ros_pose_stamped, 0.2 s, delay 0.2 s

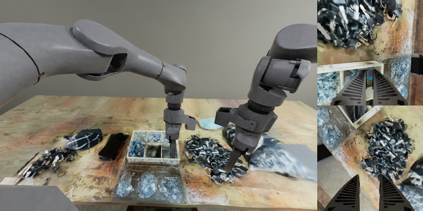R 64 -241 119, 0 0 -100, 78 -62 0, 58. L 147 -35 20, -33 1 -95, -94 2 33, 17. Base. Camera -225 23 552, 84 1 -54, 1 -100 0
right_pose: {position: {x: 0.0639, y: -0.2408, z: 0.1194}, orientation: {x: 0.901, y: 0.435, z: 0.000, w: 0.001}}
right_gripper: {position: 0.0576}
left_pose: {position: {x: 0.1466, y: -0.0354, z: 0.0200}, orientation: {x: 0.690, y: -0.705, z: -0.119, w: 0.115}}
left_gripper: {position: 0.0167}
base: {forward: 0.0000, left: 0.0000, turn_left: 0.000}

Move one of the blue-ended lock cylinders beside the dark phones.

right_pose: {position: {x: 0.0640, y: -0.2407, z: 0.1193}, orientation: {x: 0.901, y: 0.435, z: 0.000, w: 0.001}}
right_gripper: {position: 0.0577}
left_pose: {position: {x: 0.1456, y: -0.0342, z: 0.0219}, orientation: {x: 0.688, y: -0.707, z: -0.120, w: 0.115}}
left_gripper: {position: 0.0174}
base: {forward: -0.0002, left: 0.0001, turn_left: 0.000}
